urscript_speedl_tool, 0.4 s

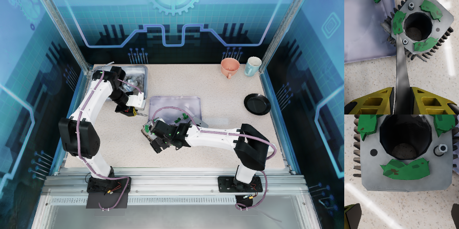R -49 863 366, -31 88 37, 76 -1 65, 92. L -183 776 466, 40 92 -5, -18 2 -98, 17. Camera 960, -1 86 50, 100 1 0

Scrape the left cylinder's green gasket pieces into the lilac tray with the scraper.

speedl(in_tool([-0.002, 0.007, 0.013, 0.01, 0.01, -0.02]), a=5) # right
rq_move(0) # right
speedl(in_tool([0.011, 0.023, 0.019, 0.00, 0.00, 0.00]), a=5) # left
rq_move(255) # left
